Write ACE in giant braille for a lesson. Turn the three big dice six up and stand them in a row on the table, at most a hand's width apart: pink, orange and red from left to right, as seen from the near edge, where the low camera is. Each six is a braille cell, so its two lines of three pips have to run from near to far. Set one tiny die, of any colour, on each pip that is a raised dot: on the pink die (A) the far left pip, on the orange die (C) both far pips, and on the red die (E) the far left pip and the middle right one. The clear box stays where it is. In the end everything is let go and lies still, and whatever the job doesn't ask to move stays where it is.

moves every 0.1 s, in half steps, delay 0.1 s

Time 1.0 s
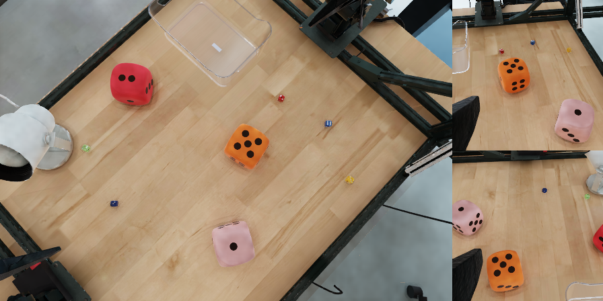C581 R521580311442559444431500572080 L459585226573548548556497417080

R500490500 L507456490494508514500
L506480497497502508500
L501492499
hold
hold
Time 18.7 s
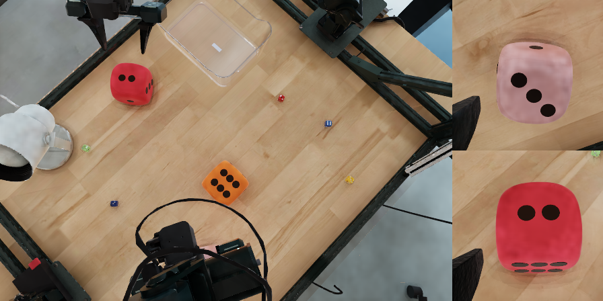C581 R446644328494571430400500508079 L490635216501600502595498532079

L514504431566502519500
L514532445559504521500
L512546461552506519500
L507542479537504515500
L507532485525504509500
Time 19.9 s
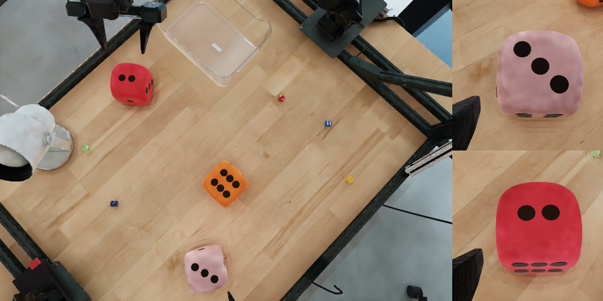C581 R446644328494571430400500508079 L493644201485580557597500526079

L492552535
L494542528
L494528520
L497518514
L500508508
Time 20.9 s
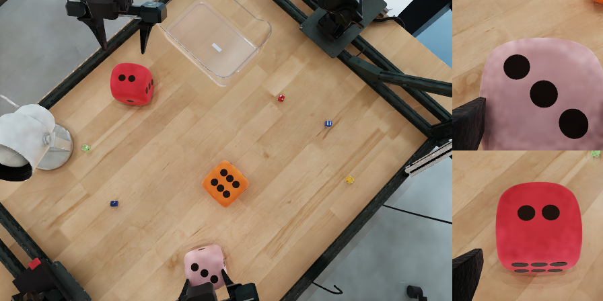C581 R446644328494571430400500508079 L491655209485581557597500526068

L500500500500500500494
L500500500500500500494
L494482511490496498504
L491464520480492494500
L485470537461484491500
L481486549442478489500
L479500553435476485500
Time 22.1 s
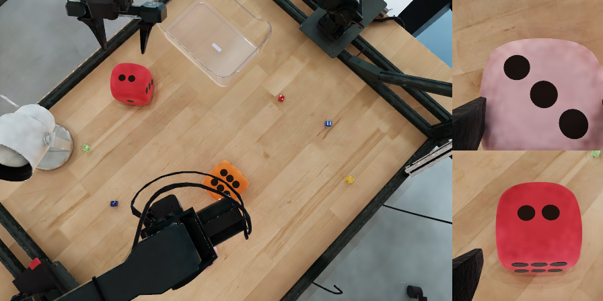C581 R446644328494571430400500508079 L483651227501598483587508548068

L474512539447480460500
L475512538450478457500
L474514536454474455500
L475518535458474454500
L481522527467478466500
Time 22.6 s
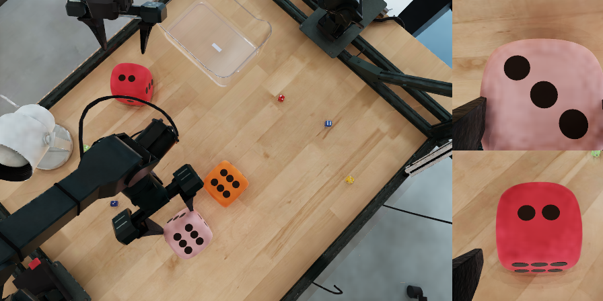C581 R446644328494571430400500508079 L476654237541575448577501563068

L488524520475482474500
L494522508486490488500
L499518504496496496500
L501512501
L499510501
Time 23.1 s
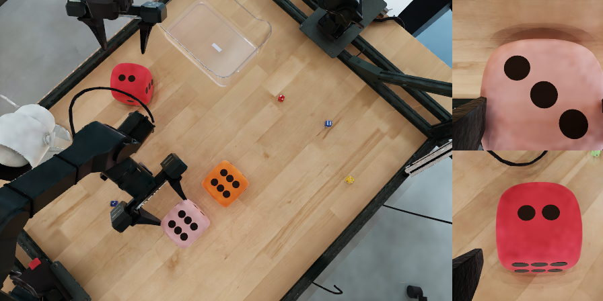C581 R446644328494571430400500508079 L474659240557559443570500571068

L499506501500500500514
L500502500500500500513
L501502499500500500509
hold
hold
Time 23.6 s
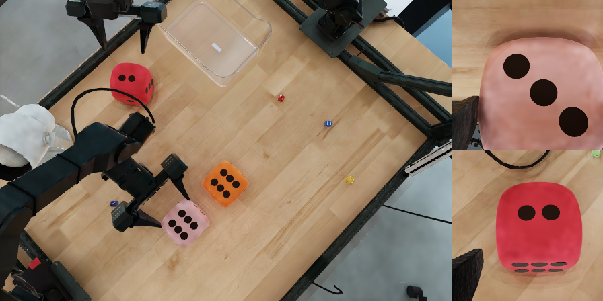C581 R446644328494571430400500508079 L474661240557559444570500571079

hold
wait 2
L480482519507502504500
L461466538514504509500
L454458550536508523491
L454462550553510535491
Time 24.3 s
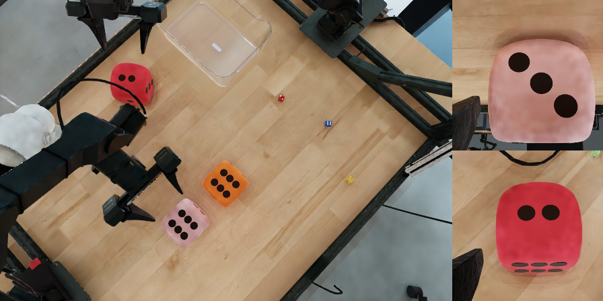C581 R446644328494571430400500508079 L469656245553566447572498570078

L455468549560510545487
L458470549559508549491
L460470550557506550487
L460468553559502549491
L458466554559500549486
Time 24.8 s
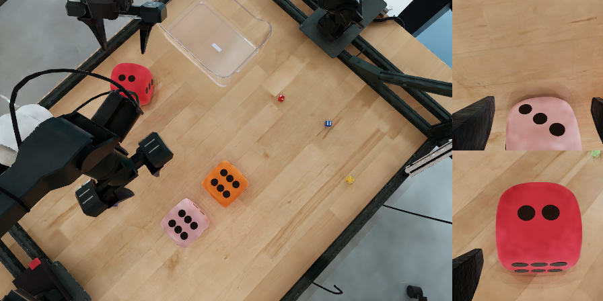C581 R446644328494571430400500508079 L459649255520596480578496562061

L457466553556498552490
L454462553553492549487
L454460553550490543491
L464468543538490530492
L473476532525492520500
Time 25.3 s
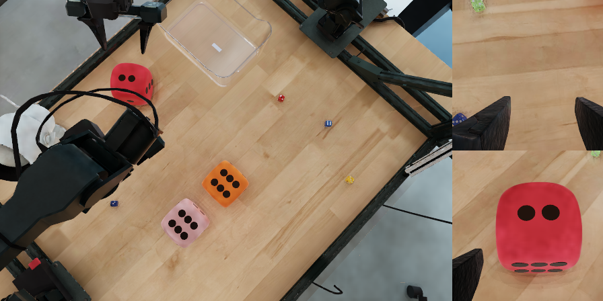C581 R446644328494571430400500508079 L448640269476593529577500563040

L487488515513496510500
L497494506
hold
hold
hold
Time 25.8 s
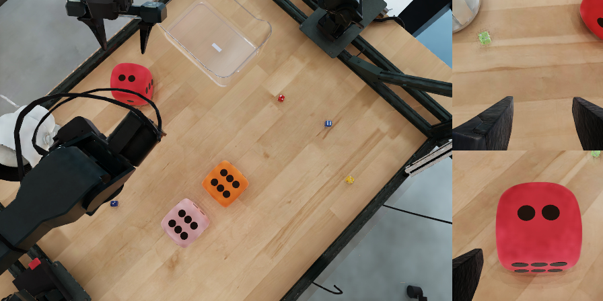C581 R446644328494571430400500508079 L445638272469588536576500565037

R499520479
R496538456
R495542452
R495538460
R496526476
R499518484
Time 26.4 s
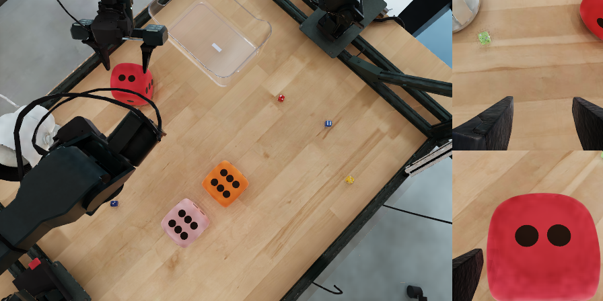C581 R445652319494571430400500508079 L445638272469588536576500565037

R499512493
R499508496
R499506499500500500481
R500504500500500500481
R501504499501500499488
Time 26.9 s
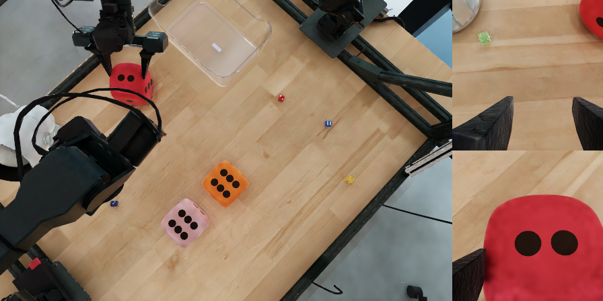C581 R445654317494571430400499508070 L445638272469588536576500565037

R500502500501500499494
R499502501500500500494
R501502499500500500494
R501500501500500500504
hold
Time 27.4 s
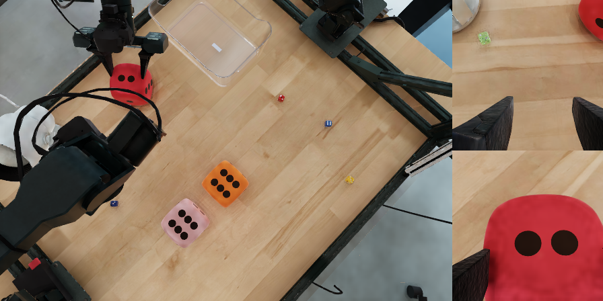C581 R445654317494571430400500507067 L446638272469588536576500565037

hold
R507474496503496506500
R518450493507492513500
R546434478516480531500
R570434466522468546500
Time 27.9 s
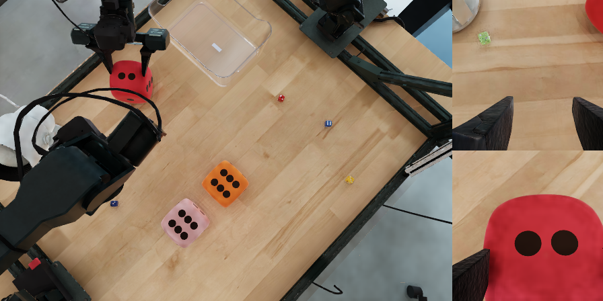C581 R447650317494572431400496505067 L445638272469588536576500565037

R580444462526462553500
R581450466527460554500
R581464466529460553500
R583476465527458551500
R581488466527458551500
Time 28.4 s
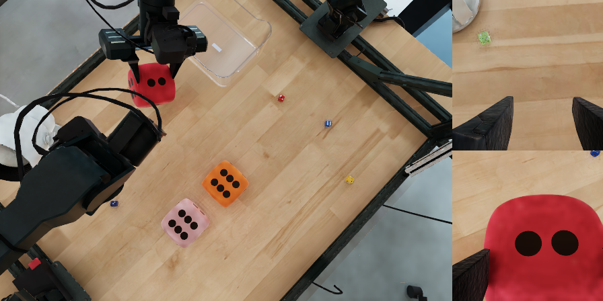C581 R468635307479581445418455465067 L445638272469588536576500565037

R583498467527456551500
R580506470527456551500
R578508469526456550500
R577508470525456551500
R578510472525456551500
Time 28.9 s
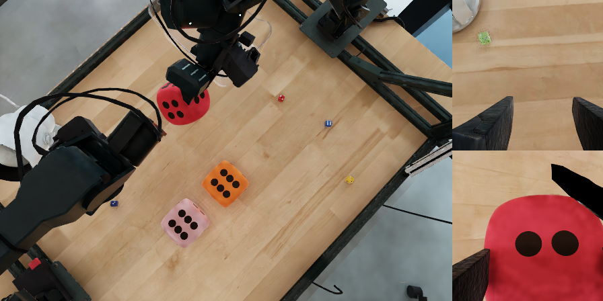C581 R488635299463579452464440429067 L445638272469588536576500565037

R577512473523456553500
R575512474523454553500
R577520473525454551500
R578526472525454548500
R577542473528454546500
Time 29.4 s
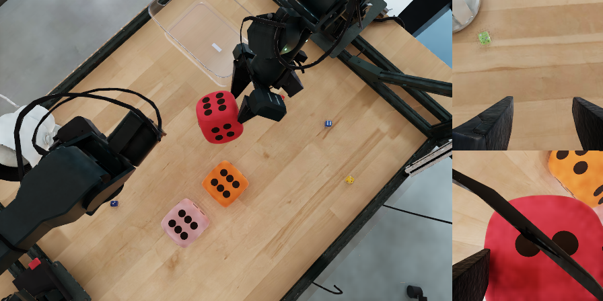C581 R508639292450570448522453415067 L445638272469588536576500565037

R575552472532454544500
R568562473535456539500
R564564474536458532500
R546558481532468522500
R531552486527478516500
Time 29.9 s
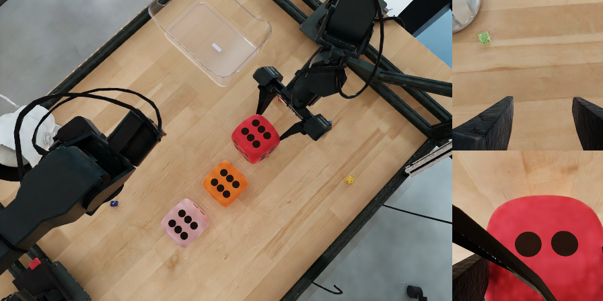C581 R525653286449567447565490425067 L445638272469588536576500565037

R513536493515490507500
R506524497508496503500
R501514499
R501510499
R500506500500500500514
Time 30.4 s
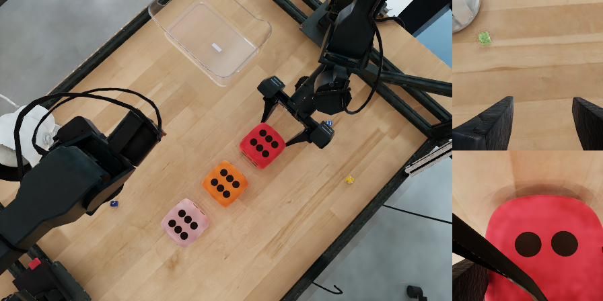C581 R528660284449570450570501429067 L445638272469588536576500565037

R500504500500500500513
R500502500499500499509
hold
hold
hold
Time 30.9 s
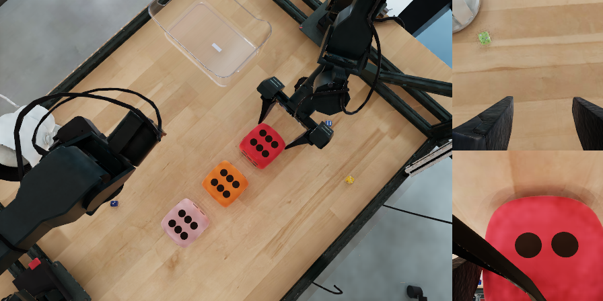C581 R528661284449570450570500429078 L445638272469588536576500565037

hold
R520482509496504496500 L482522504499484504500
R541464516490506490500 L460544508498470510500
R555472502481520469495 L440566510507450516500
R557488484473532451495 L429580513511438520500
R554496470473542443492 L430580514515438521500
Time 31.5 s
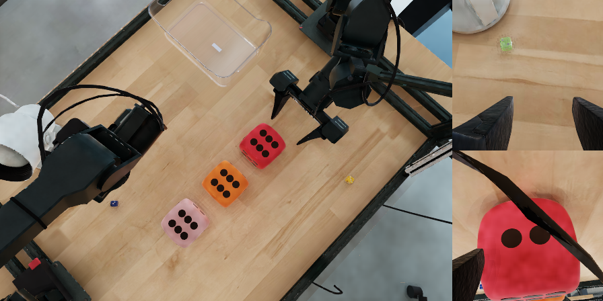C581 R536656286454573449562485423076 L437647274454584529558504582037

R549502470478544443494 L436570515517446520500
R541504471484548443492 L452554511512464516500
R541506474485548445494 L463542508505476511500
R540502472488552447492 L482520504503488506500
R540504475492554449495 L494506503
